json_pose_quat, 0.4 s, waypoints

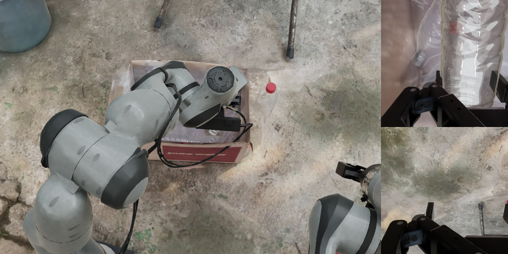R 345 -341 414, 48 0 -88, 2 100 1, 88. L 554 59 148, 27 6 -96, -19 98 1, 62. Camera -99 -41 1469, 39 11 -92, 27 -96 0
{"right": {"position": [0.345, -0.341, 0.414], "rotation": [0.246, 0.011, 0.969, 0.001], "gripper": 0.088}, "left": {"position": [0.554, 0.059, 0.148], "rotation": [0.139, -0.092, 0.986, 0.017], "gripper": 0.062}}

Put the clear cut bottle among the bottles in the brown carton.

{"left": {"position": [0.554, 0.059, 0.134], "rotation": [0.141, -0.093, 0.985, 0.017], "gripper": 0.023}}
